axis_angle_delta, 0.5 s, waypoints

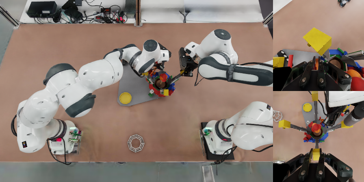R 342 -274 243, 0 18 -98, 100 -1 -1, 26. L 442 -126 143, 22 -24 -95, -71 -70 1, 11. Camera -83 20 1058, 34 0 -94, 0 -100 0

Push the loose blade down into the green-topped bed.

right position: 0.2 -0.1 0.0; rotation: 0.05 -0.83 -0.56 0.5; gripper: 0.0
left position: 0.0 0.2 -0.1; gripper: 2.6
